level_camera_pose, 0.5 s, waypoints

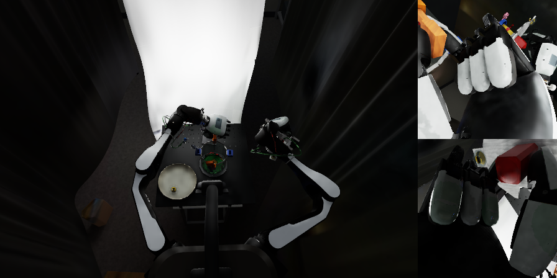R 349 943 592, 4 100 -4, -44 -2 -90, 26, tips 39 97 69, 43 48 76, 23 76 1, 39 72 -12, 53 71 -25. L 42 978 645, 1 95 -32, 100 -3 -7, 12, tips 33 -92 74, 36 -57 80, 15 -76 10, 30 -76 -4, 44 -76 -15. Camera 1157, 1 84 54, 100 -1 0
R587736398504600496456498410026t500500500i500500500m500500500r500500500l500500500 L511745411501595468600497493012t500500500i500500500m500500500r500500500l500500500

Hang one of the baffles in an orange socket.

R587736398504600496456498410000t501500500 L510749412501595467600496494000
